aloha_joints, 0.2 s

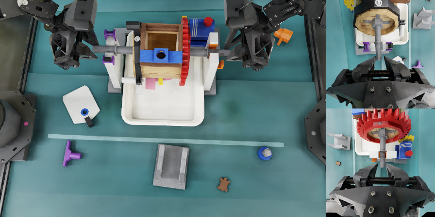R joints -38 -9 33 26 46 -53, 173 -145 156, -3 48 -88, 100 1 -3, 27. L joints 45 -16 41 -30 47 63, 173 188 147, -1 -50 -87, -100 3 0, 27. Camera -176 0 785, 30 2 -95, 3 -100 -1
[0.781, -0.272, 0.711, -0.525, 0.813, 1.106, 0.39, -0.660, -0.156, 0.574, 0.456, 0.801, -0.934, 0.40]

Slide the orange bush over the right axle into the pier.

[0.805, -0.331, 0.682, -0.498, 0.889, 1.076, 0.40, -0.754, -0.198, 0.572, 0.473, 0.871, -0.995, 0.43]
